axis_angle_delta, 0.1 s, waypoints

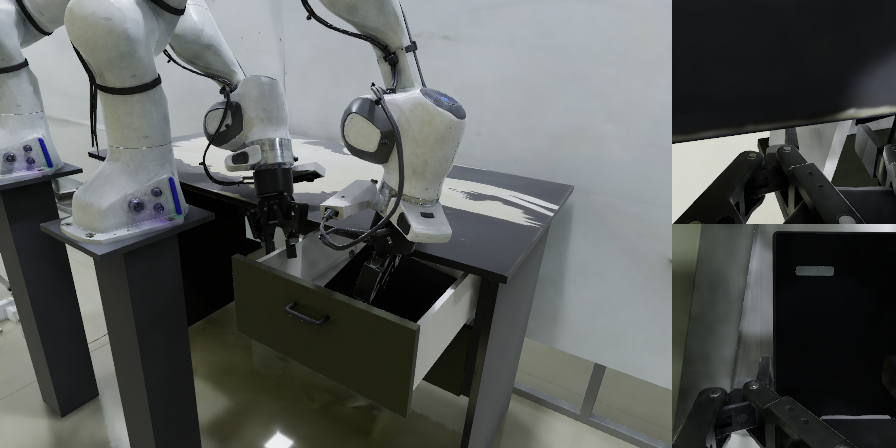R 96 -697 258, -5 25 -97, 99 17 0, 81. L 112 -490 272, -26 -34 -90, 10 -94 33, 47. Camera -475 -1017 665, 76 52 -39, 57 -82 3

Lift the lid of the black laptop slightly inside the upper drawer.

right position: 0.0 0.1 0.0; rotation: 0.38 -0.10 -0.92 0.5; gripper: 8.1
left position: 0.0 0.1 0.0; rotation: 0.44 0.28 -0.85 0.5; gripper: 0.0
